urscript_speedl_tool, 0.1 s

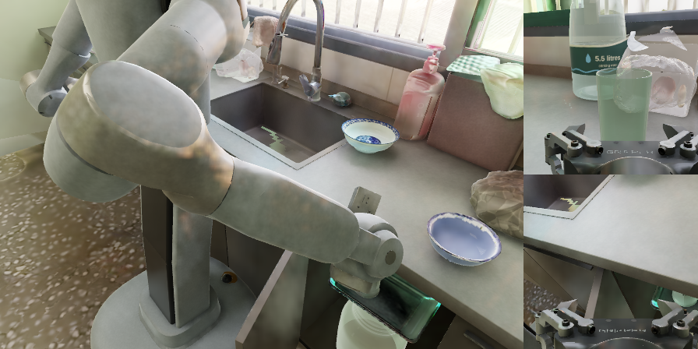R 142 568 560, 1 67 75, 92 29 -27, 101. L -267 533 1444, 40 20 89, 91 0 -41, 101. Camera 596, 0 59 81, 100 0 0

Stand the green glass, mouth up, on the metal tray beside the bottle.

speedl(in_tool([0.000, 0.000, 0.000, 0.00, 0.00, 0.00]), a=5) # right
rq_move(1) # right
speedl(in_tool([0.004, -0.006, 0.047, 0.01, -0.04, 0.05]), a=5) # left
rq_move(59) # left
